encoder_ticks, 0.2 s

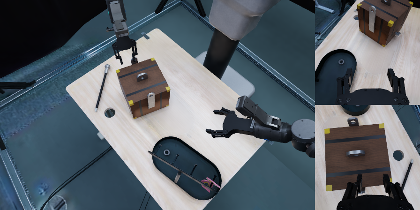R joints 80 56 -87 -100 55 45 31, 464 -134 220, 26 50 -82, 91 -42 3, 42. L joints -81 83 109 -94 -60 -7 -48, 406 258 205, 32 -78 -54, -93 -37 -1, 71. Camera 731 332 879, -30 -33 -90, -74 67 0
2953,2685,1057,913,2674,2561,2405,42,1126,2994,3287,974,1360,1963,1505,71

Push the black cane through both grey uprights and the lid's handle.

2940,2728,1062,910,2678,2534,2397,40,1126,2994,3287,974,1360,1963,1505,72
